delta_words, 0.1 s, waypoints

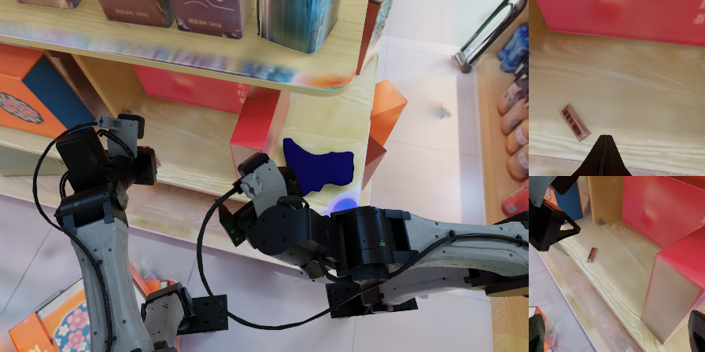R -46 486 235, -60 36 72, 76 -1 64, 91. L -264 579 370, 8 58 81, 99 0 -10, 0. Camera 1103, -2 88 47, 100 2 0

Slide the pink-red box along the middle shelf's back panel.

R right 1 tipaway 0 open 1 L right 1 down 4 near 2 cw 1
